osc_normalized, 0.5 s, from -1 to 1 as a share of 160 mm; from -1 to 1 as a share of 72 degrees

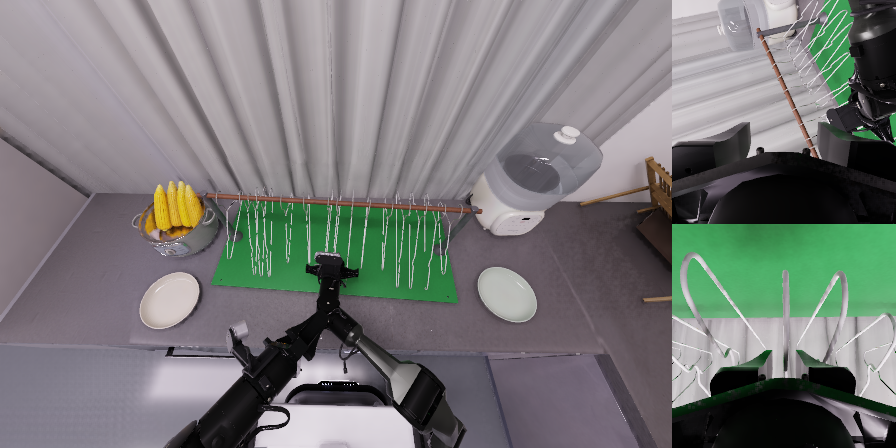R 470 0 152, 88 -8 -46, 9 100 1, 21. L 218 31 421, 74 -59 -32, -9 39 -92, 60. Camera 150 -9 865, 53 0 -85, 0 -100 0

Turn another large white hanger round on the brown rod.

[0.000, 0.000, 0.000, 0.000, 0.000, 0.000, 1.00, 0.000, 0.000, 0.000, 0.000, 0.000, 0.000, -0.41]
